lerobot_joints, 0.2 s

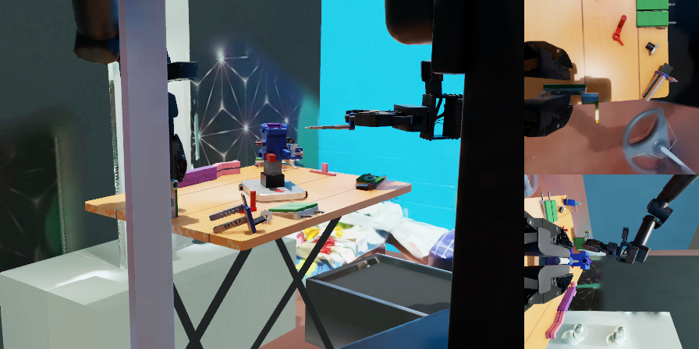R joints -30 -56 98 -70 -60 -71 35, 308 -154 153, 32 95 3, 95 -32 2, 11. L joints -63 49 -85 -73 -24 -54 -70, 356 277 60, -26 -3 -97, -17 98 1, 24. Camera -696 858 311, 78 -60 -20, -61 -79 0
{"right_j1.pos": -30.1, "right_j2.pos": -56.4, "right_j3.pos": 97.6, "right_j4.pos": -69.7, "right_j5.pos": -60.0, "right_j6.pos": -71.0, "right_j7.pos": 34.5, "right_grip.pos": 13, "left_j1.pos": -62.6, "left_j2.pos": 49.3, "left_j3.pos": -84.8, "left_j4.pos": -72.6, "left_j5.pos": -24.4, "left_j6.pos": -54.5, "left_j7.pos": -70.1, "left_grip.pos": 29}

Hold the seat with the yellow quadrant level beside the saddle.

{"right_j1.pos": -30.1, "right_j2.pos": -56.4, "right_j3.pos": 97.6, "right_j4.pos": -69.7, "right_j5.pos": -60.0, "right_j6.pos": -71.0, "right_j7.pos": 34.5, "right_grip.pos": 0, "left_j1.pos": -62.1, "left_j2.pos": 49.0, "left_j3.pos": -84.8, "left_j4.pos": -72.2, "left_j5.pos": -25.3, "left_j6.pos": -54.4, "left_j7.pos": -69.3, "left_grip.pos": 29}
